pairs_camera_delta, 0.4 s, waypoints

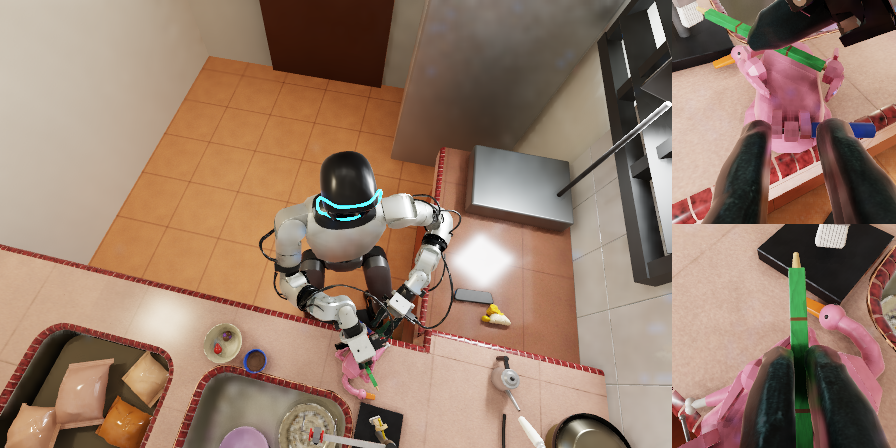R 77 364 868, 33 91 26, -91 38 -16, 5. L 126 285 911, -57 82 8, -78 -57 27, 24. Camera 1127, 0 -43 -90

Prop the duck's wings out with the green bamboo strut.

R: position x=-8 y=-16 z=+7 rotation rx=-0.7 ry=-2.4 rz=-6.5 grip=-5 | L: position x=+0 y=+0 z=+0 grip=+1
